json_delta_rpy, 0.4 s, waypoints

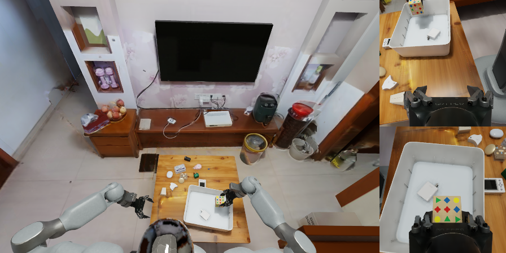R 419 -266 129, 1 47 -88, 100 -2 0, 56. L 325 174 189, 1 -58 -81, -99 11 -9, 87. Camera -66 -45 1394, 68 0 -74, 3 -100 2

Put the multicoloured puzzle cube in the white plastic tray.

{"right": {"position": {"x": -8.4, "y": 4.9, "z": -45.5}, "rotation": {"roll": 0.0, "pitch": 0.0, "yaw": 4.4}, "grip": 0.15}, "left": {"position": {"x": -0.1, "y": -0.3, "z": 0.1}}}
